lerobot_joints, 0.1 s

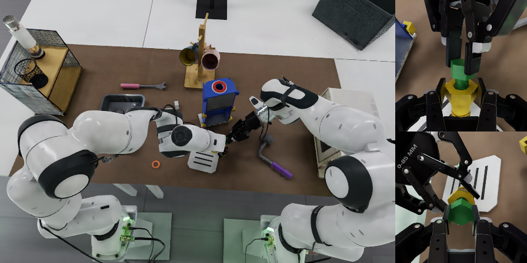R joints -20 5 32 -135 53 107 -93, 365 -115 92, -43 71 -55, 80 2 -60, 30. L joints 14 11 -63 -143 39 181 -26, 349 -88 69, 29 -48 -83, -84 -54 2, 49. Camera -40 12 1045, 41 1 -91, 6 -100 1
{"right_j1.pos": -19.9, "right_j2.pos": 5.2, "right_j3.pos": 32.4, "right_j4.pos": -135.4, "right_j5.pos": 53.2, "right_j6.pos": 107.3, "right_j7.pos": -93.3, "right_grip.pos": 35, "left_j1.pos": 13.5, "left_j2.pos": 10.8, "left_j3.pos": -63.1, "left_j4.pos": -143.2, "left_j5.pos": 39.3, "left_j6.pos": 180.7, "left_j7.pos": -26.1, "left_grip.pos": 56}

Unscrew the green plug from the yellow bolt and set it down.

{"right_j1.pos": -21.0, "right_j2.pos": 5.1, "right_j3.pos": 33.0, "right_j4.pos": -135.4, "right_j5.pos": 52.7, "right_j6.pos": 106.8, "right_j7.pos": -130.3, "right_grip.pos": 0, "left_j1.pos": 25.8, "left_j2.pos": 23.7, "left_j3.pos": -73.6, "left_j4.pos": -141.7, "left_j5.pos": 39.4, "left_j6.pos": 177.9, "left_j7.pos": -16.7, "left_grip.pos": 10}
